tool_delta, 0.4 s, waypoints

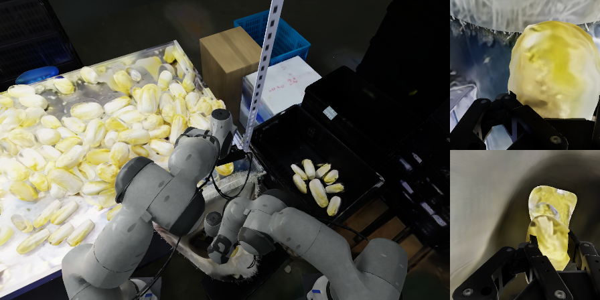R -53 1467 386, -3 100 0, -90 -2 44, 36. L -11 1081 637, 0 100 0, -95 0 -32, 71. Camera 1121, 0 84 55, 100 0 0

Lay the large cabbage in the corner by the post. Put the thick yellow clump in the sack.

R498505530500501500464 L500500499500499499460
